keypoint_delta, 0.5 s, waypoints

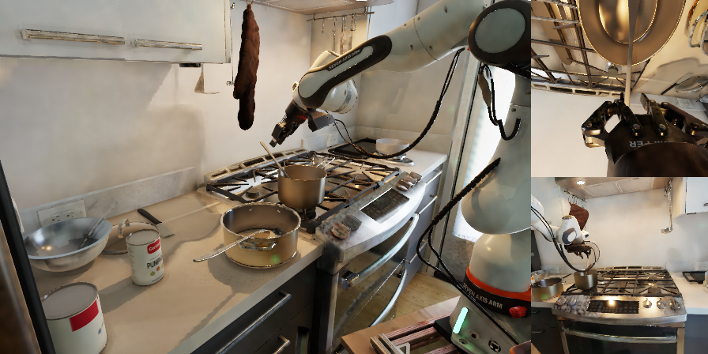R 41 235 1060, -48 81 33, -55 2 -83, 42. Camera 481, 0 33 95, 100 -1 0

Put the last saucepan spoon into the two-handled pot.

R475537522502505493505503502
